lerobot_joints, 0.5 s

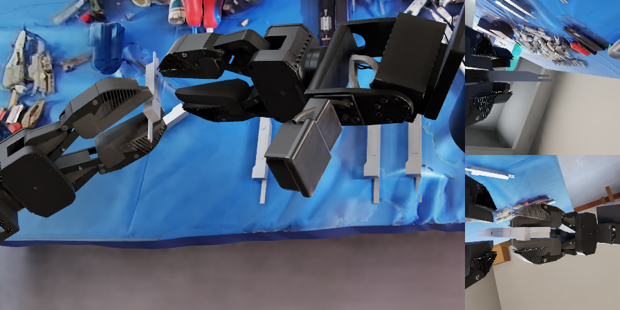R joints -49 -29 55 -82 17 -39 26, 461 123 198, 8 98 -17, 31 14 94, 24. L joints 17 56 3 -120 163 26 13, 428 152 206, 62 -78 -10, 32 13 94, 16. Camera 157 -195 708, 36 40 -84, 16 -92 -36
{"right_j1.pos": -48.9, "right_j2.pos": -29.0, "right_j3.pos": 54.7, "right_j4.pos": -82.0, "right_j5.pos": 16.8, "right_j6.pos": -39.5, "right_j7.pos": 25.8, "right_grip.pos": 29, "left_j1.pos": 17.4, "left_j2.pos": 56.2, "left_j3.pos": 3.1, "left_j4.pos": -119.9, "left_j5.pos": 162.6, "left_j6.pos": 26.0, "left_j7.pos": 12.7, "left_grip.pos": 20}

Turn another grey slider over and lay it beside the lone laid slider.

{"right_j1.pos": -49.8, "right_j2.pos": -25.2, "right_j3.pos": 55.8, "right_j4.pos": -79.6, "right_j5.pos": 18.4, "right_j6.pos": -38.3, "right_j7.pos": 25.4, "right_grip.pos": 30, "left_j1.pos": 17.4, "left_j2.pos": 56.2, "left_j3.pos": 3.1, "left_j4.pos": -119.9, "left_j5.pos": 162.6, "left_j6.pos": 26.0, "left_j7.pos": 12.7, "left_grip.pos": 0}
